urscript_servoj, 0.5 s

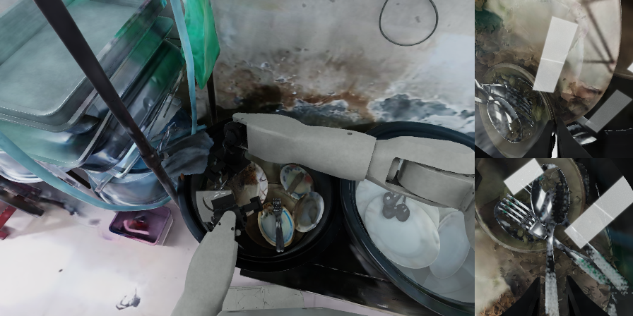R joints -57 -21 88 79 11 -10 70, 509 77 795, -18 18 -97, 69 73 1, 23. L joints -18 3 -21 -114 -95 38 73, 391 86 771, 38 7 -92, -88 -28 -39, 5. Torso joints -258. Base. Head -3 60. Camera 166 58 1511, 49 -2 -87, -3 -100 0
servoj([-1.0019, -0.3708, 1.5435, 1.3802, 0.1899, -0.1718, 1.2301]) # right
rq_move(191) # right
servoj([-0.3101, 0.0593, -0.3728, -1.9851, -1.6642, 0.6623, 1.2688]) # left
rq_move(242) # left
set_torso([-0.258])
set_base([0.000, 0.000, 0.0000])
set_head([-0.0514, 1.0484])

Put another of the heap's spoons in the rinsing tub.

servoj([-0.9863, -0.3645, 1.5527, 1.3617, 0.1970, -0.1707, 1.2133]) # right
rq_move(248) # left
set_base([0.000, 0.000, 0.0002])
